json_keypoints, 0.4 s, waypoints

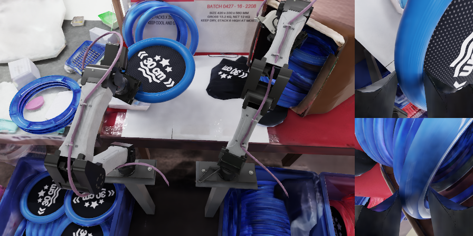R 385 -417 271, 44 -29 -85, 54 -67 51, 35. L 202 148 223, 54 3 -84, 76 -44 47, 35. Camera -308 -41 867, 54 5 -84, 5 -100 -3
{"right": {"points": [331.8, -381.7, 373.2, 369.8, -397.9, 257.1, 399.4, -435.3, 285.2]}, "left": {"points": [137.7, 144.4, 324.0, 223.2, 135.8, 235.9, 180.9, 160.4, 209.8]}}

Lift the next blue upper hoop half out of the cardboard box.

{"right": {"points": [236.3, -259.5, 375.5, 286.8, -297.0, 272.8, 297.5, -309.2, 284.5]}, "left": {"points": [119.6, 226.2, 344.1, 187.4, 254.5, 248.7, 170.0, 255.5, 238.7]}}
